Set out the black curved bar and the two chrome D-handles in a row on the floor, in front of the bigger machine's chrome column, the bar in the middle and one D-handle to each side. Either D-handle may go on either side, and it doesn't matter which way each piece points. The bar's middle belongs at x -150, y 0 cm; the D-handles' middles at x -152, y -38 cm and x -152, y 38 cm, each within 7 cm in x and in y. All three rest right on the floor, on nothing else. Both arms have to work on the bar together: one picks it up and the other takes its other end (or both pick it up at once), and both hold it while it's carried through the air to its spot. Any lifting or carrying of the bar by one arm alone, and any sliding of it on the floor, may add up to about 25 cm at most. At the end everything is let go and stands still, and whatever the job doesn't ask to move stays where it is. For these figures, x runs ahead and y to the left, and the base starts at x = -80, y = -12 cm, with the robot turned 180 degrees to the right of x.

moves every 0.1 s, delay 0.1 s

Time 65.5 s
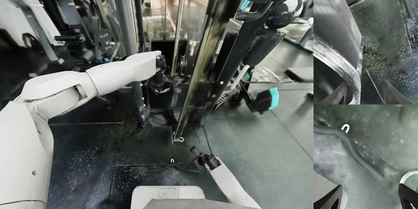C551 R570729299483595525582499557071e604642186 L499624379500600499462500408030e418563307 E500551

L500501499500500500470
L500501497499500501491
L501501500500500500492
L501500500500500500492
L500501499500500500492
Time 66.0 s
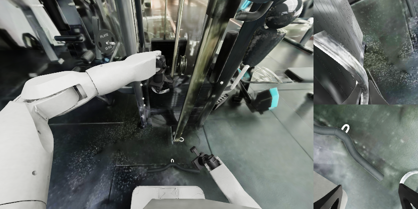C551 R570729299483595525582499557071e604642186 L499623379500600500462500408009e417562306 E500551

L500501500
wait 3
L497492499
L494482498
L493477481
L492474470
L493481456
L495489449e467491483
L495498445e468495481
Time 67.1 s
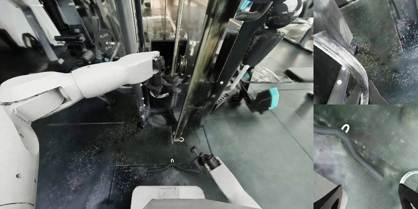C551 R570729299483595525582499557071e604642186 L496618358499600497462497408009e407560301 E500551

L494502446
L491511451503500499492
L487523455503499499492
L482536461
L480543466502498500492
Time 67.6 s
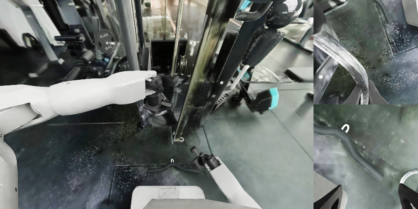C551 R570729299483595525582499557071e604642186 L492628332499600497462497408009e394564290 E500551

L478548475502497500492e480535470
L479549481502498499492e482539468
L478555483503498498492e483540465
L475563479502498499492e483538463
L472568474e483537460
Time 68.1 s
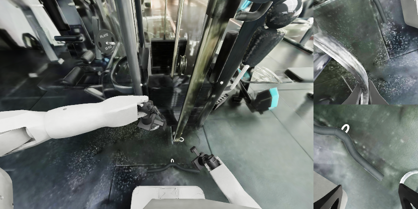C551 R570729299483595525582499557071e604642186 L482651321499600498465498406009e386578277 E500551

L472568475501498499492e485535460
L473567478502497499492e487532461
L472567479502497500492e489530462
L471568477501497500492e491528463
L472568476e493526464
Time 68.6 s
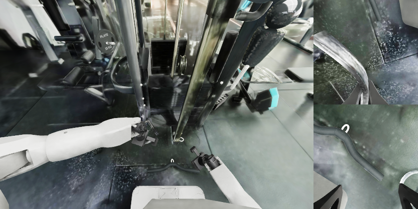C551 R570729299483595525582499557071e604642186 L471679310499600498468498405009e381590263 E500551

L472568477501498500492e495524466
L472566478501497500492e497523469
L474564479
L475560479501498500492
L478556481
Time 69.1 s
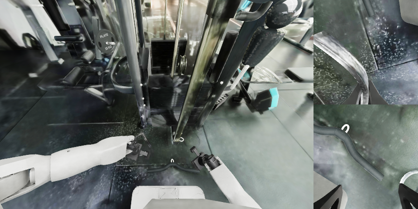C551 R570729299483595525582499557071e604642186 L458710299499600498472497404009e380600250 E500551

L480553483501498499492
L480553485502498499492
L482554484501498499492
L484554483e512525483
L483554483501498500492e514526483
